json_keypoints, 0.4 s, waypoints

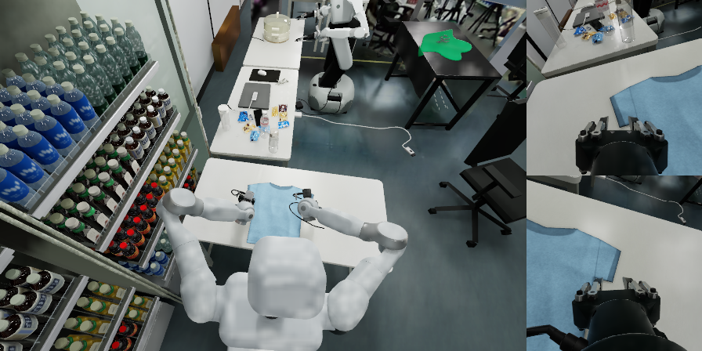R 584 -205 73, 52 -17 -83, 3 -98 22, 40. L 619 157 72, 71 2 -70, -19 -96 -22, 39. Camera -90 23 1309, 57 4 -82, 7 -100 0
{"right": {"points": [521.2, -184.4, 173.5, 583.2, -175.5, 66.8, 585.0, -234.2, 80.0]}, "left": {"points": [533.5, 154.8, 156.6, 613.2, 128.9, 65.7, 624.4, 185.5, 78.7]}}

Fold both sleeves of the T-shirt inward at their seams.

{"right": {"points": [570.6, -184.5, 132.9, 630.3, -193.1, 24.9, 614.4, -249.6, 37.3]}, "left": {"points": [569.1, 138.2, 103.9, 662.0, 134.9, 22.3, 655.5, 193.2, 34.6]}}
